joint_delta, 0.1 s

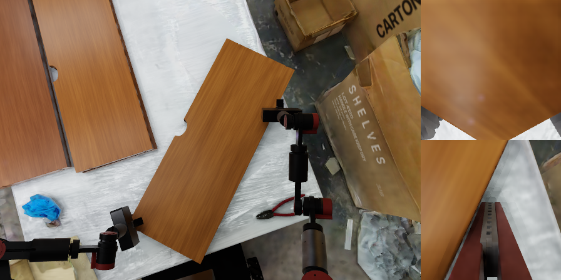R joints 134 -66 -87 -59 9 85 1, 535 -559 22, 31 -20 -93, -30 -95 10, 0. L joints 6 87 27 -108 -75 67 -24, 259 128 21, 0 2 -100, -100 -7 0, 51. Camera 326 -212 1191, 14 -4 -99, -28 -96 0

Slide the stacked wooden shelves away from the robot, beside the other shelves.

R515492498524495470503500 L503511494502504503474497
